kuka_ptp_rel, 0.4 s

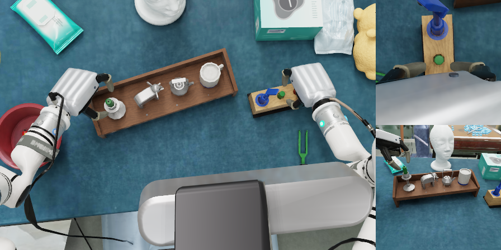R joints 62 -71 -28 -98 -41 66 3, 422 -294 93, -2 35 -94, 100 7 0, 33, tips -6 71 131, -6 128 138, -13 89 82, -31 89 77, -50 95 73. L joints -90 -69 39 -103 49 65 -28, 432 144 181, -15 -47 -87, 95 -33 1, 47, tips -6 59 131, -5 128 138, 6 83 82, 24 84 76, 43 90 74. Camera 210 -16 1111, 15 -2 -99, -12 -99 0

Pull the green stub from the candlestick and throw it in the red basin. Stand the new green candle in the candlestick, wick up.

R: PTP_REL {A1 -0.90, A2 -3.81, A3 0.85, A4 2.20, A5 1.93, A6 1.06, A7 -1.56}
R: GRIP(29.1)
L: PTP_REL {A1 2.13, A2 -3.18, A3 -0.82, A4 2.42, A5 -0.82, A6 0.77, A7 1.00}
L: GRIP(26.7)
L: SET_thumb({thumb_x 0.1, thumb_y 4.8, thumb_z -0.7})
L: SET_index({index_x 0.3, index_y -5.6, index_z -1.1})
